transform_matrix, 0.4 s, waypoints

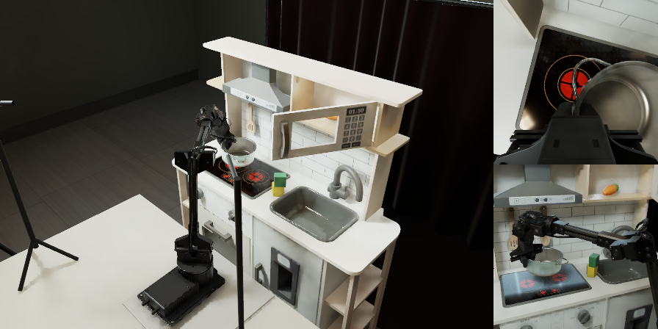R 358 219 160, 37 -2 -93, 17 -98 9, 8. Camera -537 -680 870, 63 57 -53, 66 -75 -1
matrix: 0.913 0.167 0.373 0.358 0.187 -0.982 -0.017 0.219 0.363 0.085 -0.928 0.160; gripper: 0.008

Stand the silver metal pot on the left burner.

matrix: 0.915 0.187 0.358 0.373 0.212 -0.977 -0.032 0.258 0.344 0.105 -0.933 0.134; gripper: 0.000
